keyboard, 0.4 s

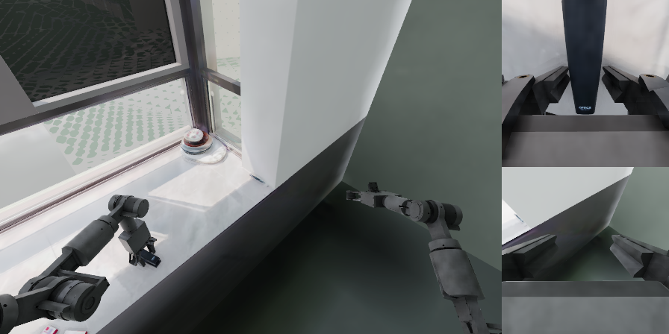R 452 733 648, 0 65 76, 100 -3 2, 74. L -417 951 475, 0 100 -2, 38 1 92, 49. Base. Camera 970, 1 68 74, 100 -1 0

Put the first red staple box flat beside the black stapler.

L> r5 w1 z6
